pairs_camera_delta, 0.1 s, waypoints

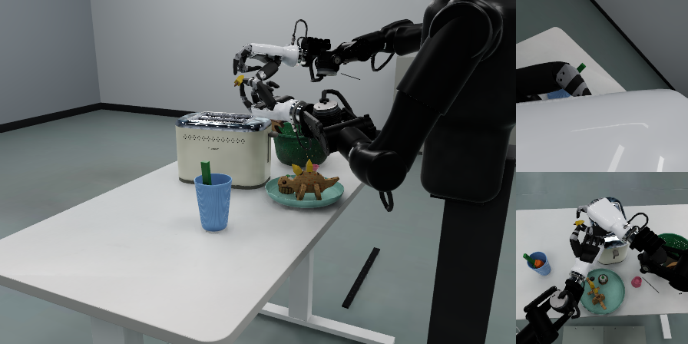R -38 -224 1163, -43 65 -63, -76 -63 -13, 31, tips -45 121 184, -47 173 203, -49 123 148, -68 130 137, -88 137 128. L -37 -215 1167, -81 -58 -11, -33 29 90, 11, tips 37 118 189, 39 167 199, 43 125 148, 65 130 141, 85 134 133. Camera 403, 0 -95 -31

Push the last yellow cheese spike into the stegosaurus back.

R: position x=-5 y=+5 z=+0 rotation rx=-0.6 ry=-0.3 rz=-0.1 grip=+6 thumb thumb_x=+0 thumb_y=+1 thumb_z=+0 index index_x=+0 index_y=-1 index_z=+0 | L: position x=+0 y=+0 z=+1 rotation rx=+0.1 ry=+0.4 rz=+0.6 grip=-11 thumb thumb_x=+0 thumb_y=-2 thumb_z=+0 index index_x=+0 index_y=+0 index_z=+0
